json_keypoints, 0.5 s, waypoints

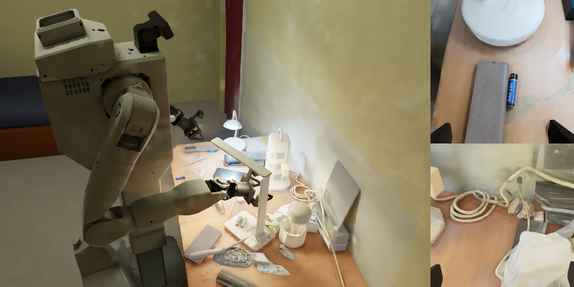R 453 -251 162, 94 -1 -35, 0 -100 1, 89. L 386 299 105, 70 -12 -70, -17 -99 -1, 67. Camera -140 -1201 1141, 31 77 -56, 93 -37 0
{"right": {"points": [340.8, -250.4, 203.5, 453.2, -196.6, 160.8, 453.1, -305.7, 162.2]}, "left": {"points": [301.8, 313.3, 188.9, 378.5, 256.4, 104.2, 393.5, 342.2, 104.9]}}

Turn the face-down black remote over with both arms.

{"left": {"points": [297.5, 343.3, 181.7, 353.6, 284.3, 83.1, 374.6, 369.9, 83.3]}}
